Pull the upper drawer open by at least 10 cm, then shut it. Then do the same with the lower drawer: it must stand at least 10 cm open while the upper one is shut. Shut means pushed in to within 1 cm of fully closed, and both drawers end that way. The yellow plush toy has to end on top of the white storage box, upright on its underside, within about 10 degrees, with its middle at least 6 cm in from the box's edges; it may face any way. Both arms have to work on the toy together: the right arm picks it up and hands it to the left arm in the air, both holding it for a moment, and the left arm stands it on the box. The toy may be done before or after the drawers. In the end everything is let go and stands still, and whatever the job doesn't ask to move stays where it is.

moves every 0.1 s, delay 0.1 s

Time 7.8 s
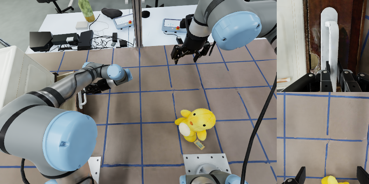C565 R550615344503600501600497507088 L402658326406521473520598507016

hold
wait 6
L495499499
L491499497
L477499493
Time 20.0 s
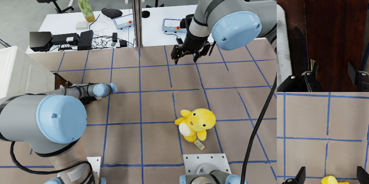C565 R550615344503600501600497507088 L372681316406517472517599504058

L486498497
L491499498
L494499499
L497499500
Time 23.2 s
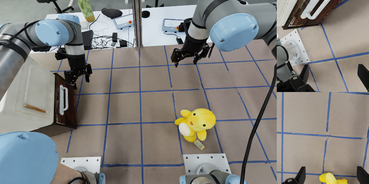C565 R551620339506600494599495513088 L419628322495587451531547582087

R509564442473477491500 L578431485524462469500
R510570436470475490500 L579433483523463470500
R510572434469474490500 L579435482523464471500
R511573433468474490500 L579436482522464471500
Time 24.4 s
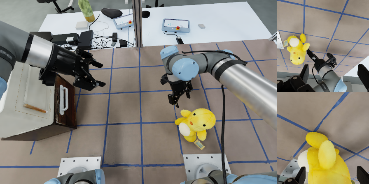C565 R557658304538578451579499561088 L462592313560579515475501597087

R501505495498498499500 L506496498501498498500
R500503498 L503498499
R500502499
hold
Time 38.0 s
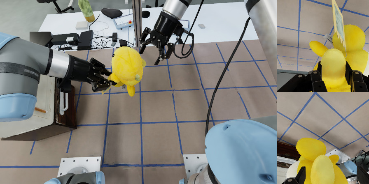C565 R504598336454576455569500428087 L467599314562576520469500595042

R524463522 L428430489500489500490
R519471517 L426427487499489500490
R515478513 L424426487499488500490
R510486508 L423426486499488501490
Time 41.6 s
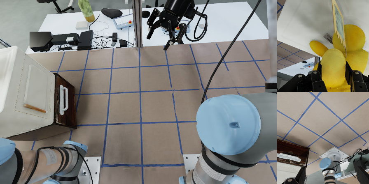C565 R511586343454576455569500428087 L340563294535579551417501556042

L500499500500500500540
L500499500500500500540
L498496498500500500540
L497494496500500500526
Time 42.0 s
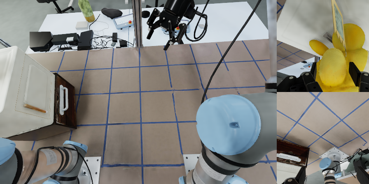C565 R511586343454576455569500428087 L340562294535579551417501556077

L492484489500500500511
L488475483500501500506
L484466477
L481459473
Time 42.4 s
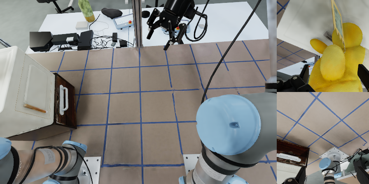C565 R511586343454576455569500428087 L338558291535579551417501556087

L481460474
L483463476
L487471481
L490478485
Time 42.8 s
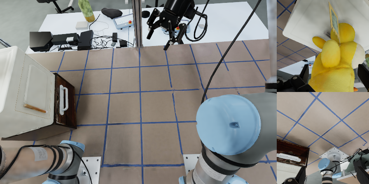C565 R511586343454576455569500428087 L334548285535579551417501556087

L493486490
L496492494
L497496497
L499499499
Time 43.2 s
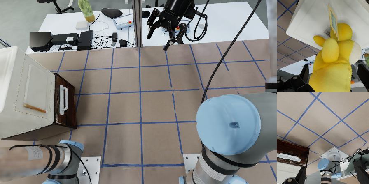C565 R511586343454576455569500428087 L332545283535579551417501556087

hold
hold
hold
hold
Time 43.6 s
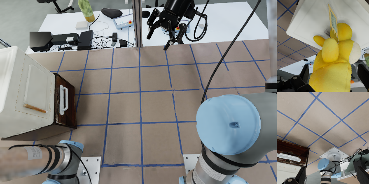C565 R511586343454576455569500428087 L332545283535579551417501556087

hold
hold
hold
hold
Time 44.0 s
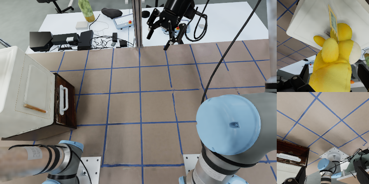C565 R511586343454576455569500428087 L332545283535579551417501556087

hold
hold
hold
hold
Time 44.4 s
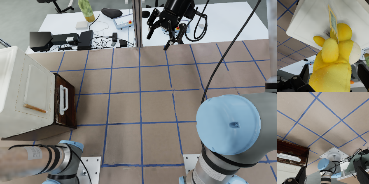C565 R511586343454576455569500428087 L332545283535579551417501556087

hold
hold
hold
hold
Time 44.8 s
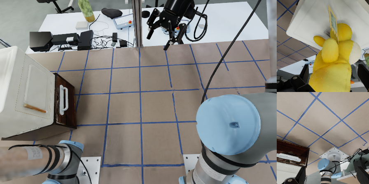C565 R511586343454576455569500428087 L332545283535579551417501556087

done
